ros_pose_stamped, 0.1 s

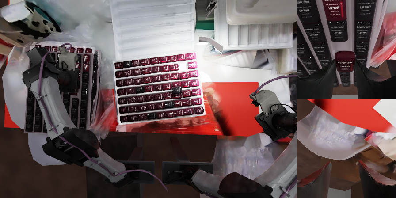R 218 -404 244, -1 1 -100, 61 -79 -2, 46. L 367 374 164, 5 4 -100, -10 -99 -5, 30. Camera 295 -2 939, 4 6 -100, 0 -100 -6
right_pose: {position: {x: 0.2176, y: -0.4042, z: 0.2443}, orientation: {x: -0.947, y: -0.322, z: 0.005, w: 0.008}}
right_gripper: {position: 0.0455}
left_pose: {position: {x: 0.3672, y: 0.3737, z: 0.1642}, orientation: {x: -0.998, y: 0.053, z: -0.024, w: 0.023}}
left_gripper: {position: 0.0304}

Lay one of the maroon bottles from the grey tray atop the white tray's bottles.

right_gripper: {position: 0.0458}
left_pose: {position: {x: 0.3918, y: 0.3397, z: 0.1824}, orientation: {x: -0.989, y: 0.140, z: -0.037, w: 0.030}}
left_gripper: {position: 0.0246}
